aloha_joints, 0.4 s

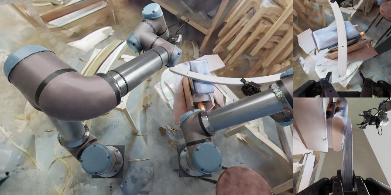R joints 10 -45 98 -44 -30 -103, 430 -547 188, 77 63 8, -13 4 99, 25. L joints 52 -75 99 -123 -110 -109, 503 -116 296, -9 -35 -93, -94 33 -3, 64. Camera -34 14 1018, 41 1 -91, -1 -100 -1
[0.903, -1.301, 1.732, -2.153, -1.919, -1.911, 0.73, 0.181, -0.782, 1.706, -0.771, -0.517, -1.804, 0.28]

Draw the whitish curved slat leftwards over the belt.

[0.887, -1.224, 1.732, -2.203, -1.926, -1.910, 0.73, 0.183, -0.784, 1.706, -0.771, -0.518, -1.805, 0.00]
